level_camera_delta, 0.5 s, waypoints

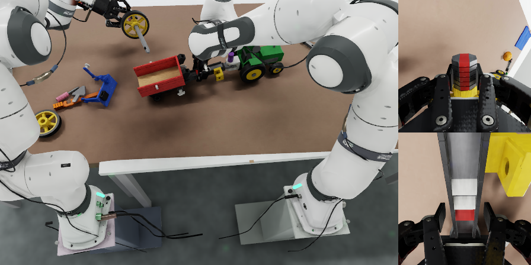R -6 874 695, -20 98 -5, 25 0 -97, 57. L -272 797 910, 75 65 9, 58 -71 40, 33. Camera 914, 0 90 44, 100 0 0

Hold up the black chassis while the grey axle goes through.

R499498501500500500501 L508519557522515511467
